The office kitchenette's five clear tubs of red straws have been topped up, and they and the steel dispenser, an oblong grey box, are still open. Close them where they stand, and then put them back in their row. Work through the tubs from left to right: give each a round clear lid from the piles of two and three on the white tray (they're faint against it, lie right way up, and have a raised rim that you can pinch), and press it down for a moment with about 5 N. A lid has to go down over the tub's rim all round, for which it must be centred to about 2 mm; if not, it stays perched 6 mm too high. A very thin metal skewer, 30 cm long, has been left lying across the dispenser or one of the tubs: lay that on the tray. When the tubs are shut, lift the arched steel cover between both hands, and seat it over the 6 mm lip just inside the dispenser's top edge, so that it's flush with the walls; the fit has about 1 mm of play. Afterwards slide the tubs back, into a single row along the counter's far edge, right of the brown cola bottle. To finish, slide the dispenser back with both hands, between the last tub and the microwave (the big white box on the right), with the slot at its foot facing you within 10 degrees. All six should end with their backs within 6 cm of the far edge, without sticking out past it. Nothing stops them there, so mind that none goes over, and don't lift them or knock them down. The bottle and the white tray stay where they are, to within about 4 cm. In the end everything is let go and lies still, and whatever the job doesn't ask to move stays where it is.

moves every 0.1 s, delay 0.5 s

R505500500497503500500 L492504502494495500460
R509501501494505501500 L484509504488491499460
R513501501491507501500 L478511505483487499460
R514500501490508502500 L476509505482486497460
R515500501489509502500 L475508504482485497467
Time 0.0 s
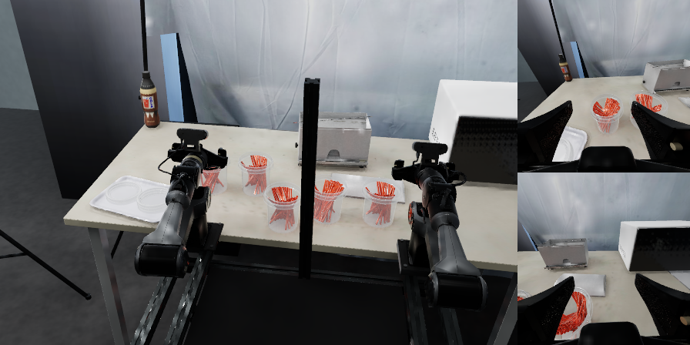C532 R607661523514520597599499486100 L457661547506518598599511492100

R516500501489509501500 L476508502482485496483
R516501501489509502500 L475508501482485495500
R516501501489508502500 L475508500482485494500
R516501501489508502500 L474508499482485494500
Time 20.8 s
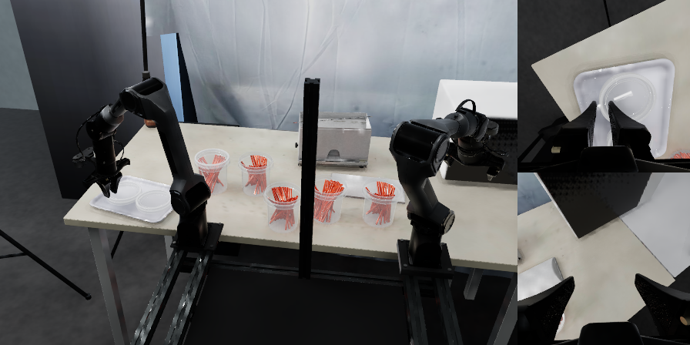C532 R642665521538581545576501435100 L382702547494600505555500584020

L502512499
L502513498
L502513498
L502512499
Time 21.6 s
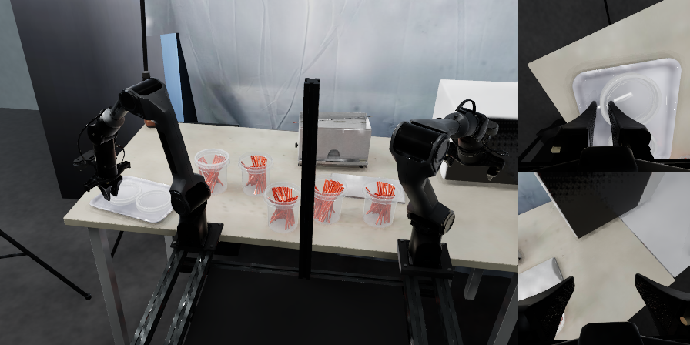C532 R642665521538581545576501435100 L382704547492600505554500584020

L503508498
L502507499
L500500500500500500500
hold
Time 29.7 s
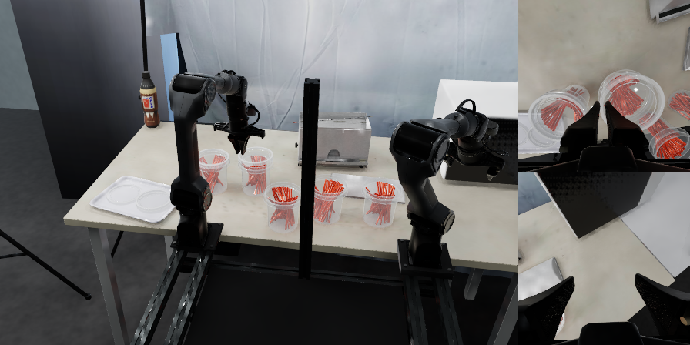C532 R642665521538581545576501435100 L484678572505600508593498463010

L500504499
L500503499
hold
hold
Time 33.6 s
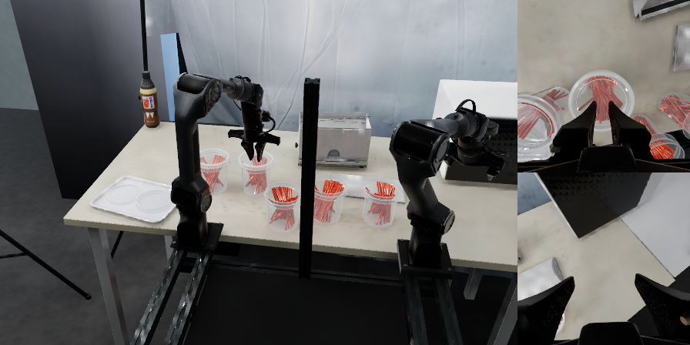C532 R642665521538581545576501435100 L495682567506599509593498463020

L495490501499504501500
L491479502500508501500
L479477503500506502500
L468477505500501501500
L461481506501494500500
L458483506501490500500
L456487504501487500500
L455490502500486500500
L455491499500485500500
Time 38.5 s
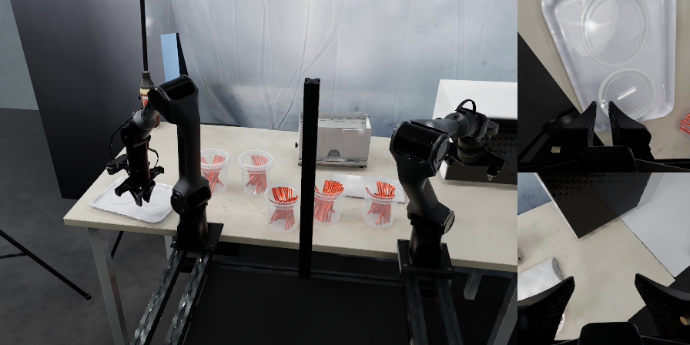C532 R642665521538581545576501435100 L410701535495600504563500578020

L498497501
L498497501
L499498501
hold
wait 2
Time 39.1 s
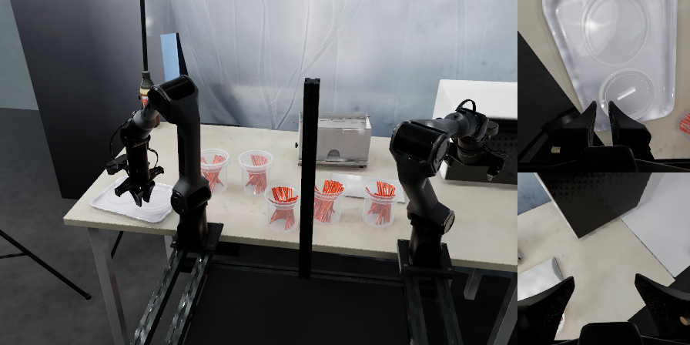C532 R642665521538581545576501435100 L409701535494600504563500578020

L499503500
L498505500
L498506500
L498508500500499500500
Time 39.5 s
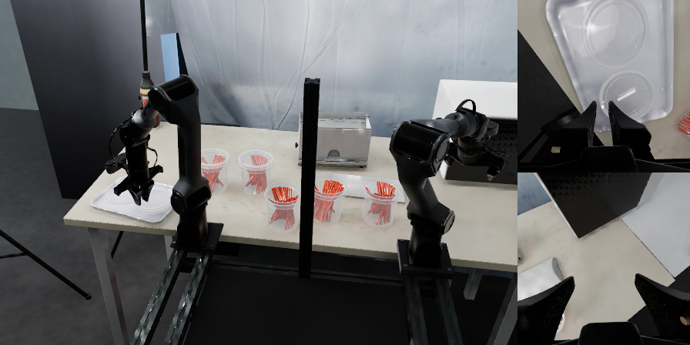C532 R642665521538581545576501435100 L409700536494600505562500578020

L498511500
L498510500
L500512499
L502513498
L503513498
L503512498
L503511498
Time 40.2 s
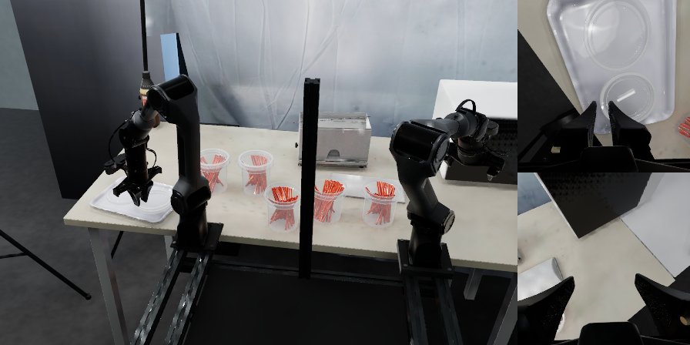C532 R642665521538581545576501435100 L408701536493600506562500579020

L503511498
L503511497
L503511497
L503509497
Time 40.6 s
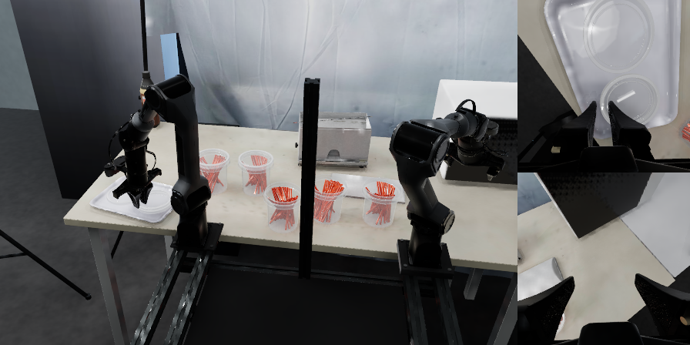C532 R642665521538581545576501435100 L407703536493600506561500579020

L503508498
L503507498
L504507497
L504507497
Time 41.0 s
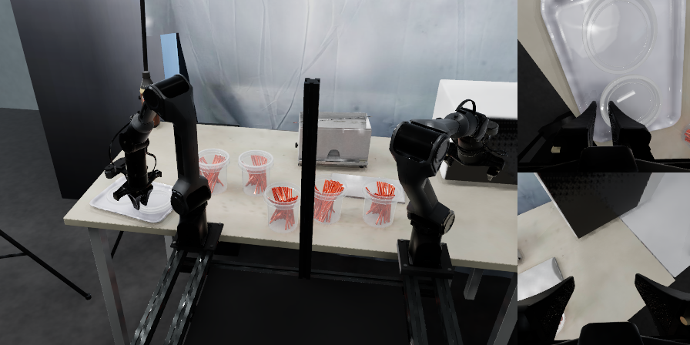C532 R642665521538581545576501435100 L407705536493600506561500579020

L503507497
L500500500500500500500
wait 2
L501499499
L501498499
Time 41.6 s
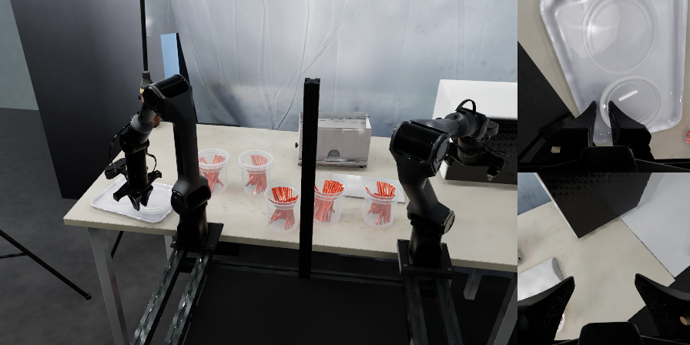C532 R642665521538581545576501435100 L407705536492600506561500579020

L501497499
L501496499
L501496499
L501496499500500500480
L501496500500500500480
L500496500500500500492
L500497500500500500492
L502483502500501500492
L503470505500503500492
L507462509500506500492
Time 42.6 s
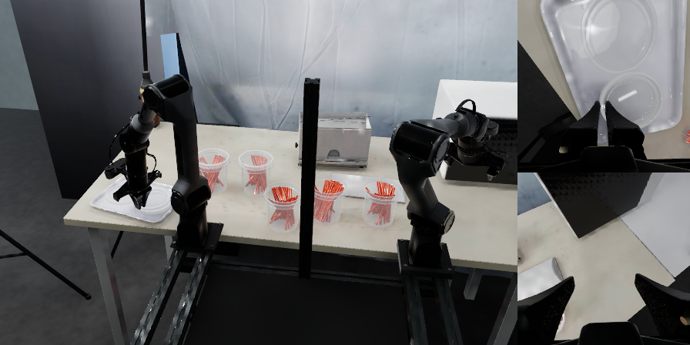C532 R642665521538581545576501435100 L407705536492599507561500579010

L513461514500509500492
L517461517500511499492
L518462517500511499492
L520463518500512499492
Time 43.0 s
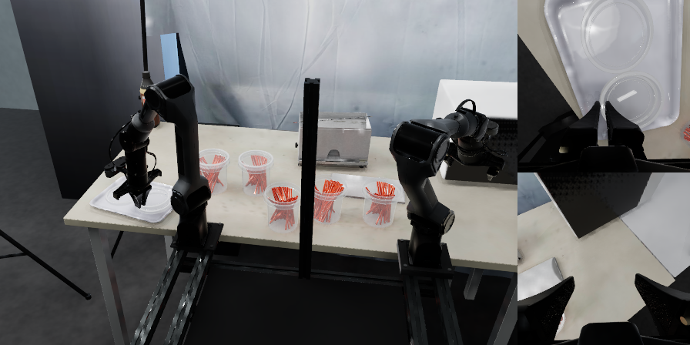C532 R642665521538581545576501435100 L407701536492599506562500579010

L522464519500513499492
L526468520500515499492
L529471521500517499492
L533478521500519499492
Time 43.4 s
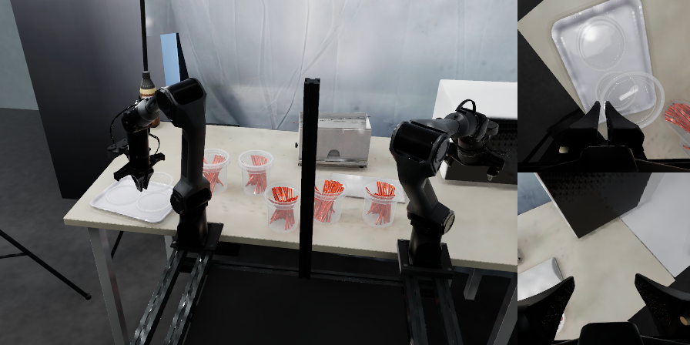C532 R642665521538581545576501435100 L411688541492599507569501572010

L536483521500520499492
L539490521501521499492
L541494521501522499492
L543497519501522499492
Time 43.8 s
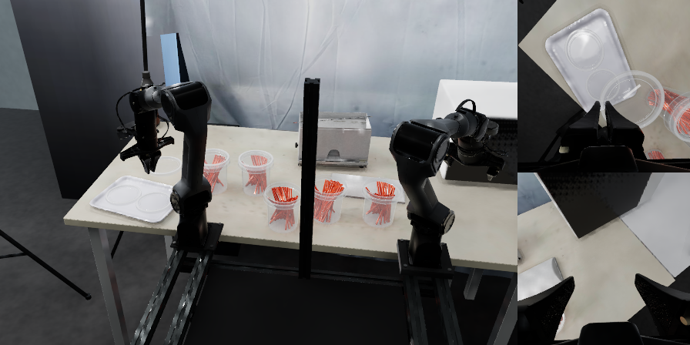C532 R642665521538581545576501435100 L418677547493600507579501561010

L544498517501522499492
L544498514500522499492
L545499512500522499492
L546499509500522499492
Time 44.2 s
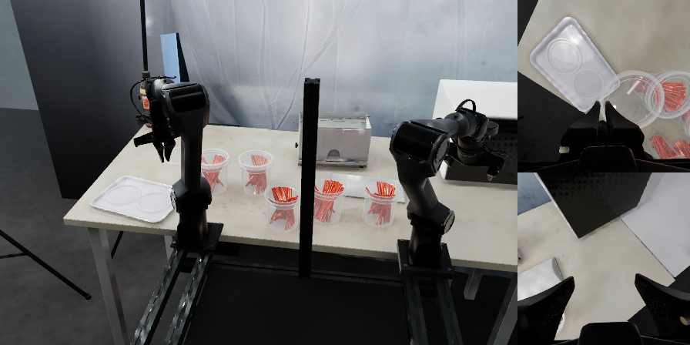C532 R642665521538581545576501435100 L430673553495600508591501541010

L546500507500522499492
L546500504500522499492
L547501501500522499492
L547501498499522499492
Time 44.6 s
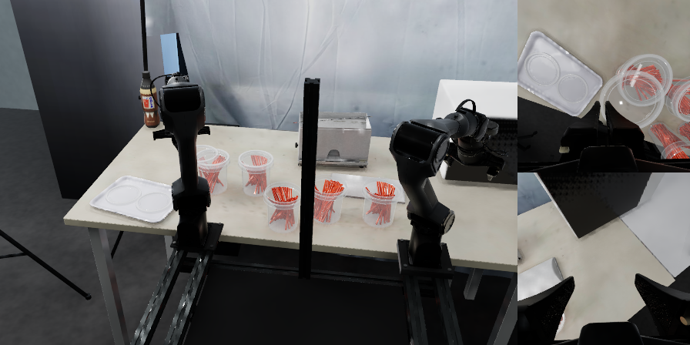C532 R642665521538581545576501435100 L444672558498600510598501517010

L546501496499521499492
L546501493499521499492
L545502490499522499492
L545502487499522499492
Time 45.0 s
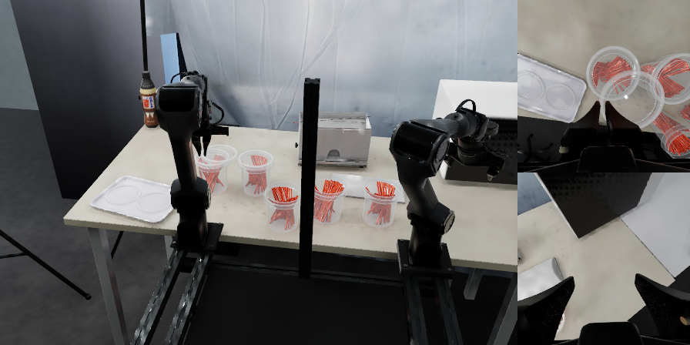C532 R642665521538581545576501435100 L458672559500599510600501493010

L544502485499522500492
L543502482499521500492
L542502479499521500492
L540502477499521499492
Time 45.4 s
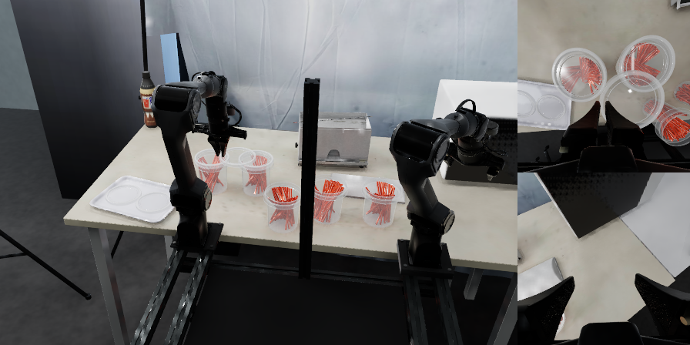C532 R642665521538581545576501435100 L473672556503599510595500470010

L539501475499521499492
L537501472499522499492
L536501470499522500492
L534502469499521499492
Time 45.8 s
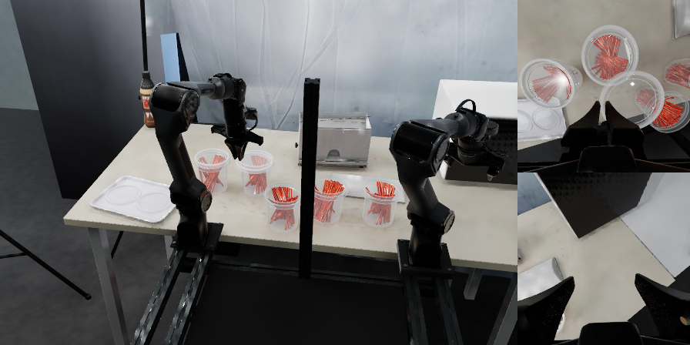C532 R642665521538581545576501435100 L486672550505599509585501447010

L531502471499518499492
L523502478499513499492
L520504482499510499492
L518505485499507499492
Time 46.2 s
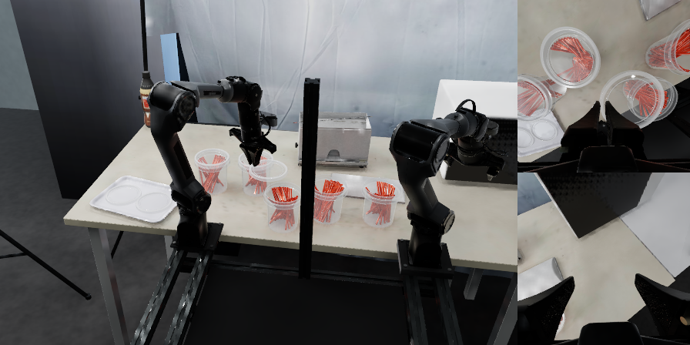C532 R642665521538581545576501435100 L497672541507600507570500429010

L518506486499506499492
L517506489499504498492
L514505492499503498492
L509506497
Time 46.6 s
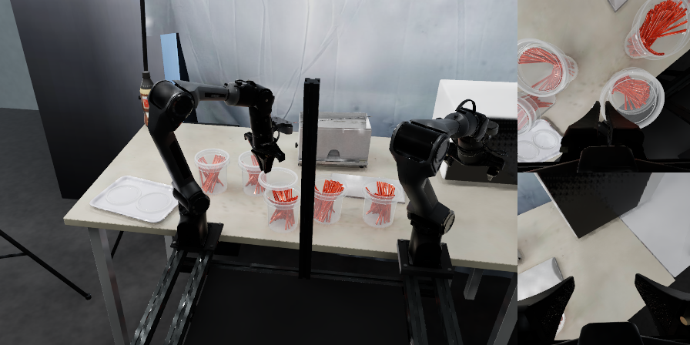C532 R642665521538581545576501435100 L504672533508600505557500418010

L505508501
L503509503
L502510503
L502510503
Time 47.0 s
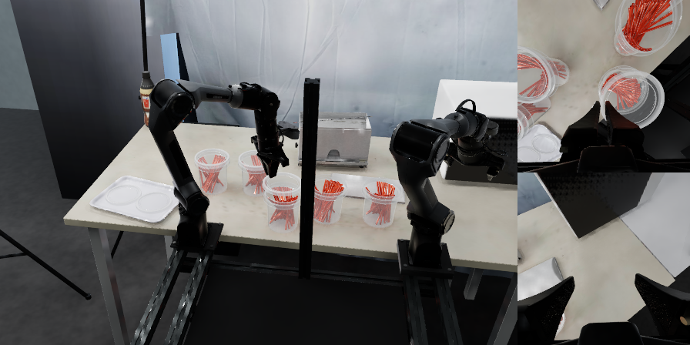C532 R642665521538581545576501435100 L508673529509600504552499414010

L502510503
L502509502
L502507501
L503506500
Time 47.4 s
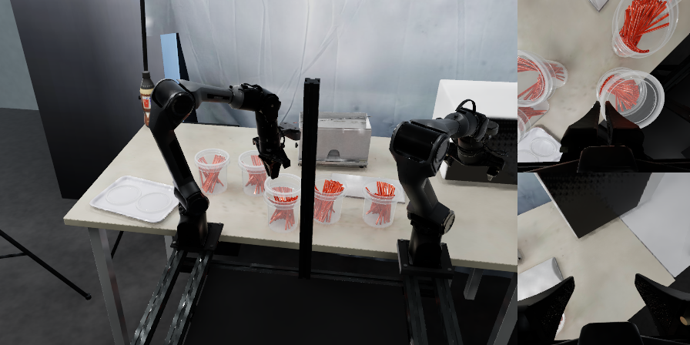C532 R642665521538581545576501435100 L508674530509599504551499414010

L503506500
L503506500
L503505500
L502504500
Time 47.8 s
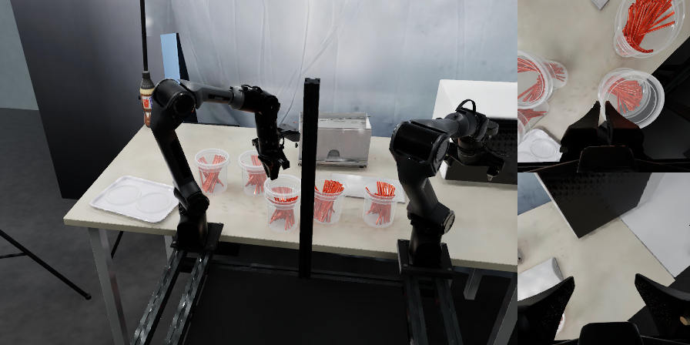C532 R642665521538581545576501435100 L508676530509599504551499414010

L501502500
hold
hold
hold
hold
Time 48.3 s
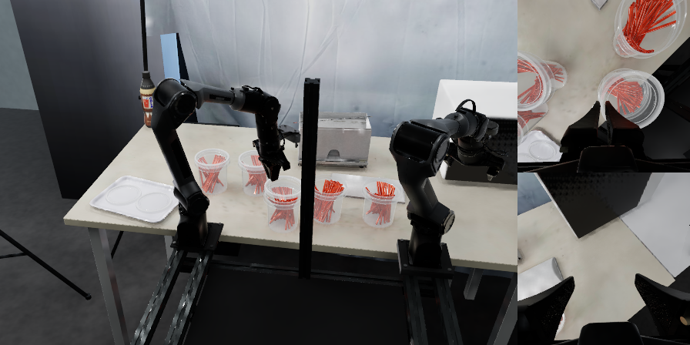C532 R642665521538581545576501435100 L509677530510599504551498414010

L499501501
L498502502
L498505503
L499506503
L500507502
L500506501
L500505500
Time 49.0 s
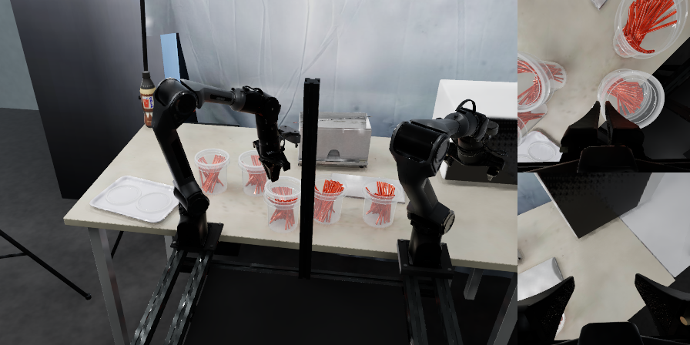C532 R642665521538581545576501435100 L508677531510599503551498414010

L500504500
L500502500
hold
hold
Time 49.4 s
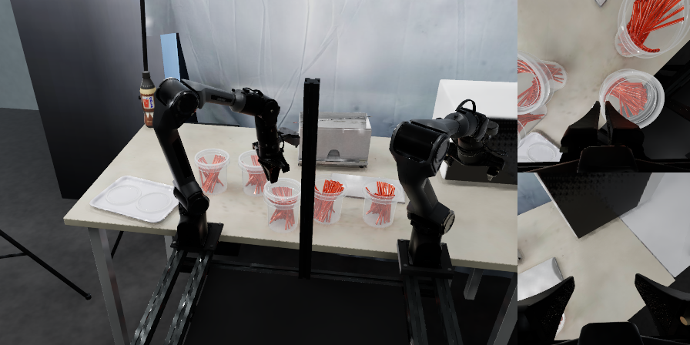C532 R642665521538581545576501435100 L508679531510599503551498414010

hold
L500499500500500500514
L500498500500500500512
L500493500500500500509
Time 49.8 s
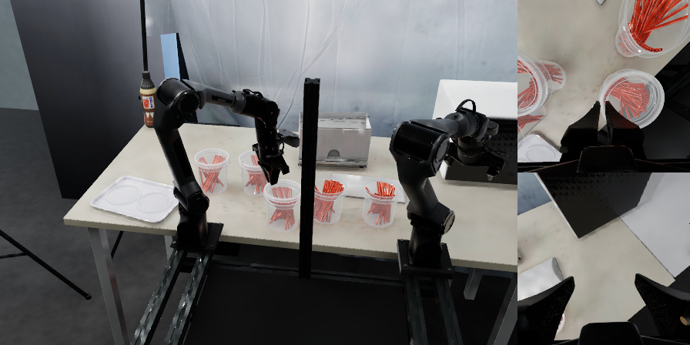C532 R642665521538581545576501435100 L508680531510599503551498414010

L500488500
L501486498
L502484495
L509487484
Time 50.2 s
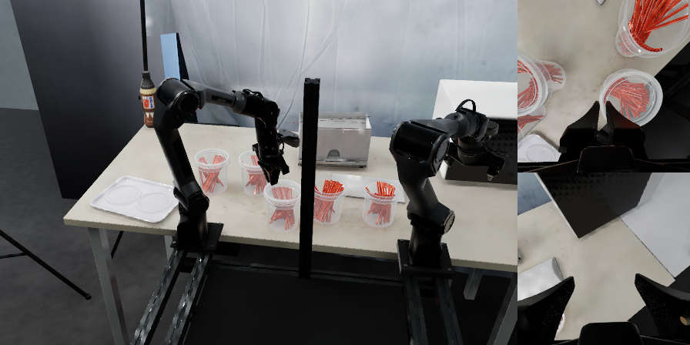C532 R642665521538581545576501435100 L508680531510599503551498414020

L514489477
L512492480
L510496483
L510498485
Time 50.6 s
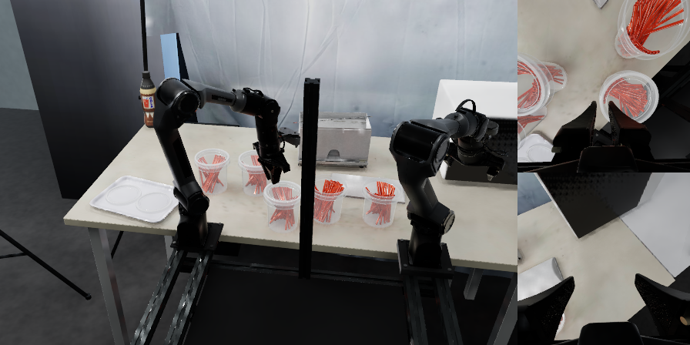C532 R642665521538581545576501435100 L509678531510599503551498414020

L510500485
L506500490
L504503496
L503506500
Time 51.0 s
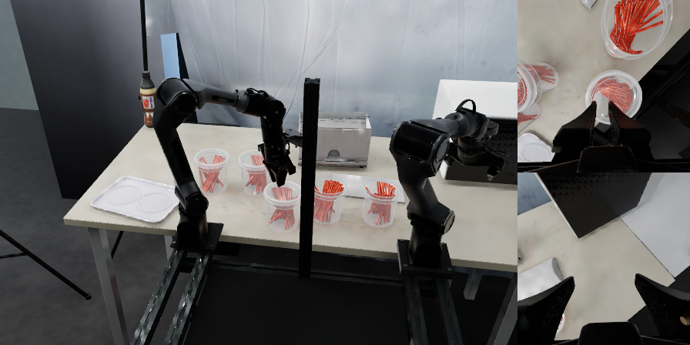C532 R642665521538581545576501435100 L513677525510599502551497414020

L502508501
L501508501
L500507501
L500508501
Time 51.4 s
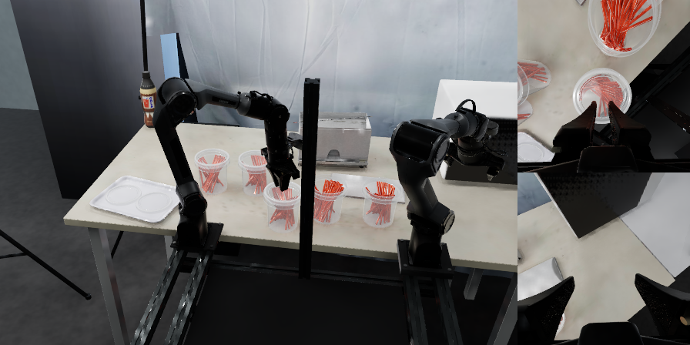C532 R642665521538581545576501435100 L514678520510600502551497414020

L500508501
L500505501
L500503500
L500503500
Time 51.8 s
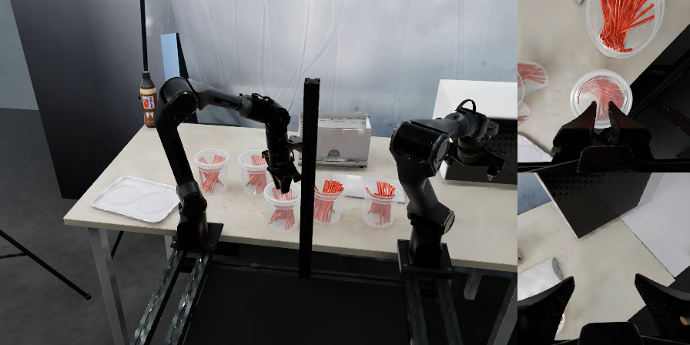C532 R642665521538581545576501435100 L515680521510599502551497414020

L499503500
L499503500
L499503500
L499503500
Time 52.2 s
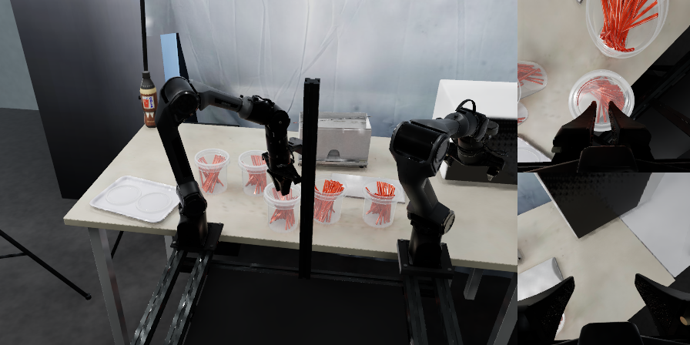C532 R642665521538581545576501435100 L515682521510599503551497414020

L499503500
L499503500
L499503500
L499503500
L499503500
L498491503501506501500
L497479506502511501500
L491479518502507502500
L485480530502500501500
L484485531501496501500
L482488534501491500500
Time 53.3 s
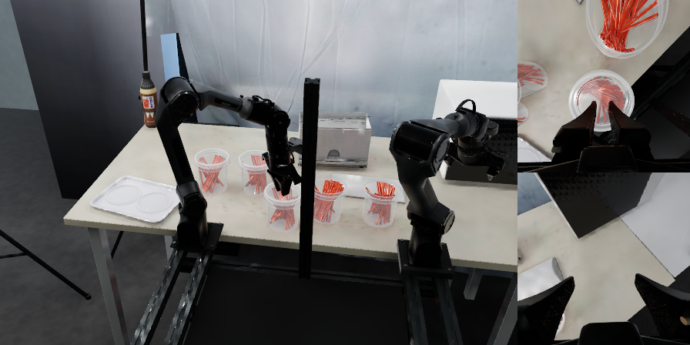C532 R642665521538581545576501435100 L515682521510599503551497414020

L481490536501487500500
L482492534501486500500
L480493534501485500500
L478495535500484501500
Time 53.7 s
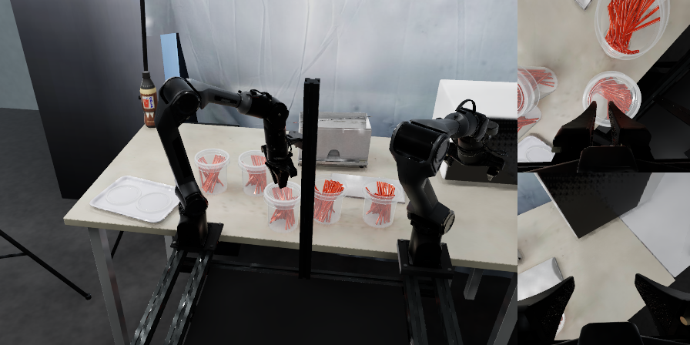C532 R642665521538581545576501435100 L512678528509600503549499413020

L479495531500486501500
L477495530500485501500
L473495530500484501500
L474496528500485501500
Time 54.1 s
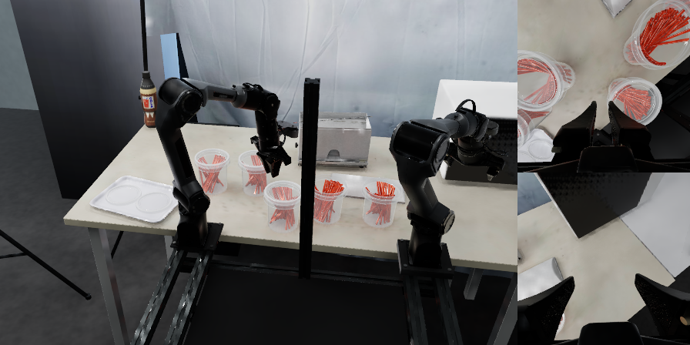C532 R642665521538581545576501435100 L507676539509599506562499421020

L472496527500485501500
L469496527500484501500
L471495525500485501500
L468495524500484501500
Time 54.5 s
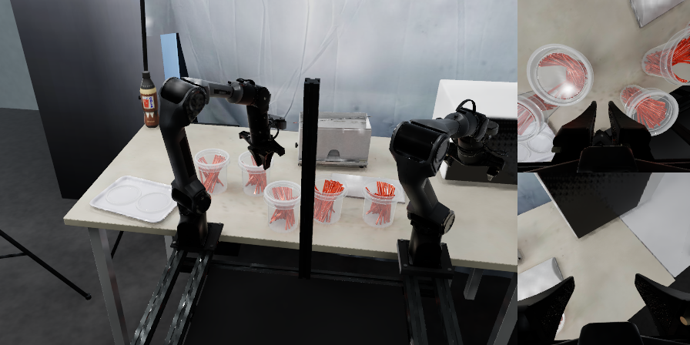C532 R642665521538581545576501435100 L499676550508599507575498434020

L465495524500483501500
L466495521500484501500
L464495519500484501500
L461495518499483501500
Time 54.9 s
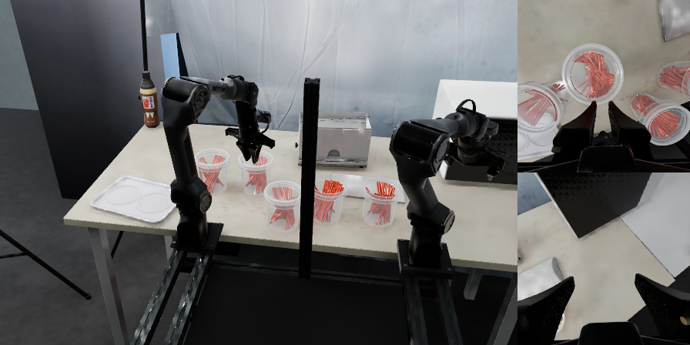C532 R642665521538581545576501435100 L490676559507599508586499448020

L463495516499484501500
L461495514499484501500
L459496513500483501500
L460496511500484501500
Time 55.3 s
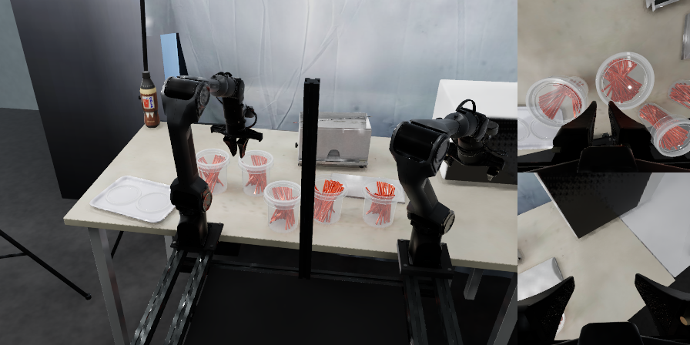C532 R642665521538581545576501435100 L480676566505599509593499464020

L459495509500484501500
L457495507500484501500
L457495506499484501500
L456495504499483501500
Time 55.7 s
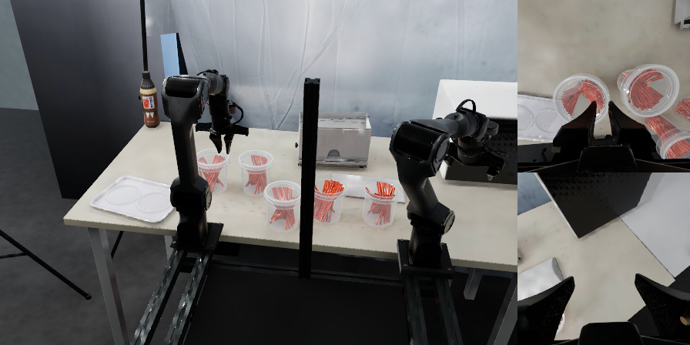C532 R642665521538581545576501435100 L467676571503600509598499482020

L456495502499483501500
L457495500500484501500
L456495497500484501500
L456495495500483500500
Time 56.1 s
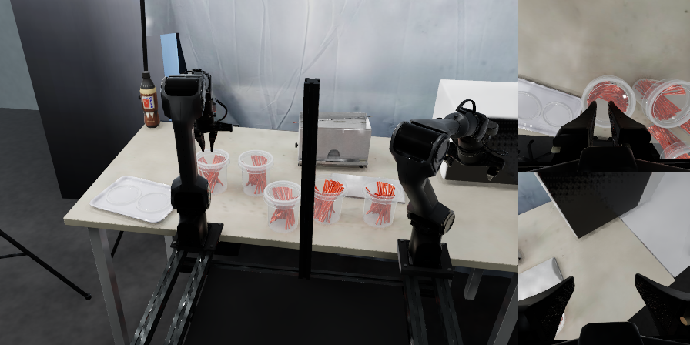C532 R642665521538581545576501435100 L453676574501600510600499500020

L457495493499484500500
L457495491499484500500
L457495489499484501500
L458495488499484501500
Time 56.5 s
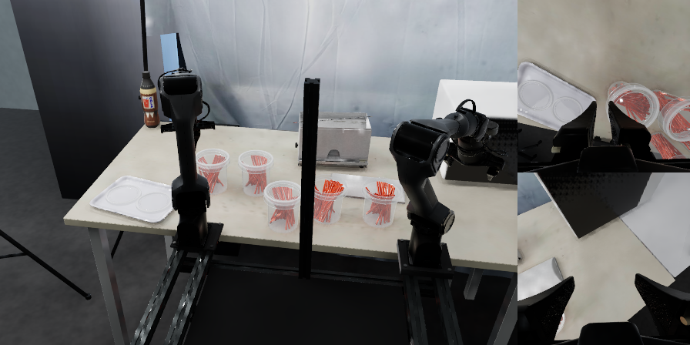C532 R642665521538581545576501435100 L440676574499600509598499519020

L458497485499484501500
L458499483499484500500
L460500483500484500500
L462505483500485501500
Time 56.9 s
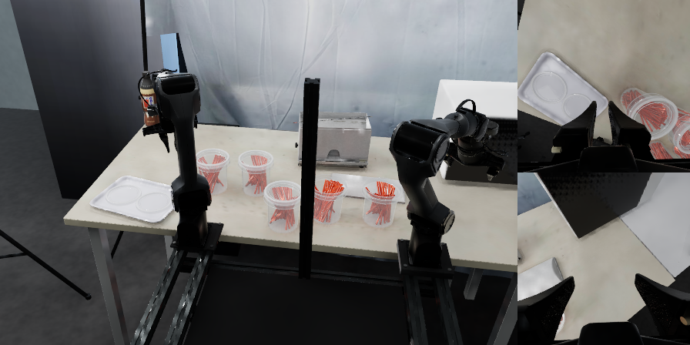C532 R642665521538581545576501435100 L426676572498600509593499536020

L462509482500485501500
L464511483500486501500
L466516482500487501500
L468521480500487501500
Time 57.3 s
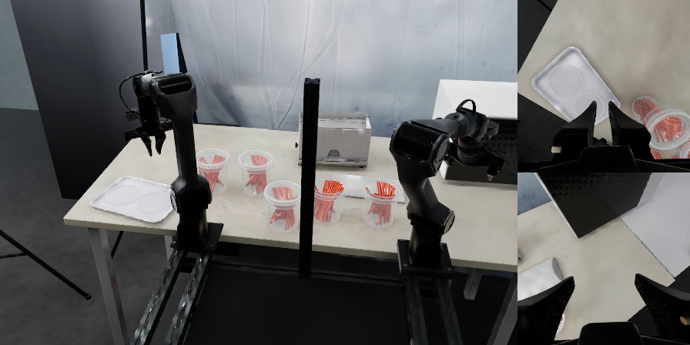C532 R642665521538581545576501435100 L412677567497600507585499553020

L470523481500488501500
L472526481500488501500
L474527481500489501500
L477526482500490501500
